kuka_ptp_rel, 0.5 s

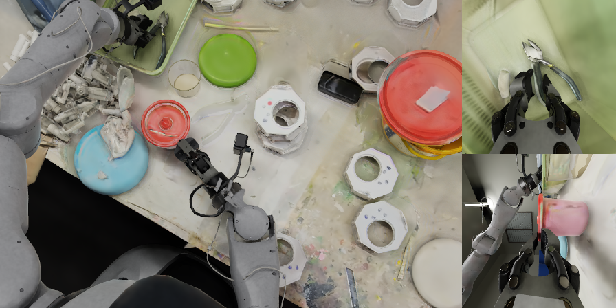R joints -67 -100 51 -49 1 -22 37, 354 247 98, 24 97 0, 0 0 -100, 5. L joints 26 -45 -2 -31 10 -28 -22, 544 510 28, 50 -12 -86, -25 -97 0, 16. Camera 236 20 1167, 15 11 -98, 59 -81 0

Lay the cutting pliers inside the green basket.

R: PTP_REL {A1 0.96, A2 1.06, A3 -2.76, A4 0.04, A5 2.56, A6 -0.03, A7 -1.40}
R: GRIP(0.0)
L: PTP_REL {A1 0.16, A2 -0.82, A3 0.04, A4 1.45, A5 0.10, A6 -0.58, A7 0.38}
L: GRIP(0.0)
